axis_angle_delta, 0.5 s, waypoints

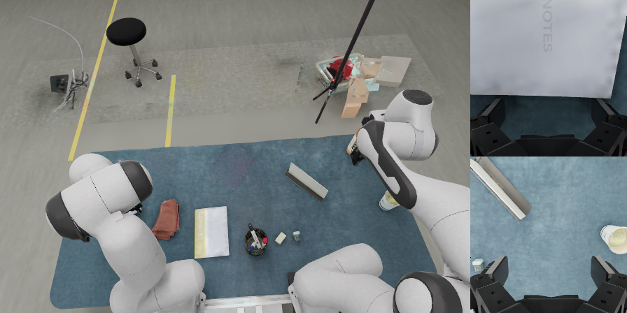R 351 -449 335, 0 0 -100, 2 -100 0, 81. L 331 482 14, -15 -8 -99, 50 -87 0, 85. Camera -108 28 1192, 52 -2 -85, -7 -100 -2

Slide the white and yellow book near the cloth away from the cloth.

right position: 0.0 0.0 0.0; rotation: 0.42 0.81 0.40 0.3; gripper: 8.1
left position: 1.4 0.5 -0.2; rotation: -0.02 0.14 0.99 3.3; gripper: 8.5
